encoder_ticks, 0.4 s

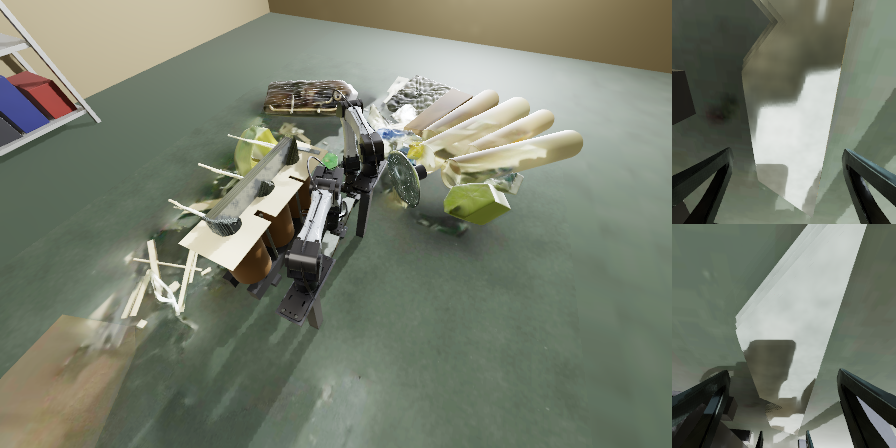R joints -50 180 63 17 -11 33, 145 -375 52, 4 25 -97, -99 -10 -7, 98. L joints -74 184 110 -15 -4 10, 123 -146 54, 7 -1 -100, -99 -11 -7, 98. Camera -187 459 1076, 25 -53 -81, -90 -43 0
1477,4091,2765,2241,1923,2419,98,1202,4140,3296,1883,2005,2158,98

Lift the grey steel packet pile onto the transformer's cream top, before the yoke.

1466,4118,2792,2230,1898,2398,98,1201,4173,3336,1880,1986,2144,98
